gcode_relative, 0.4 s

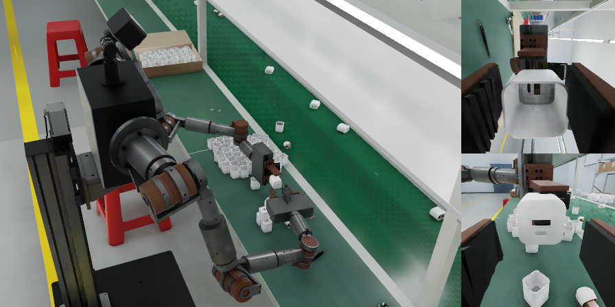R 477 -121 151, 11 99 0, 99 -11 0, 50. L 494 -54 155, 11 -99 0, 0 0 100, 36. Camera -241 -1458 1342, 30 77 -56, 93 -37 0

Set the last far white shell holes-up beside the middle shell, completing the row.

T1 G91 G1 X1.8 Y6.3 Z-2.0
T2 G91 G1 X-0.4 Y0.1 Z-0.7 A-0.1 B0.1 C0.1 S29.8
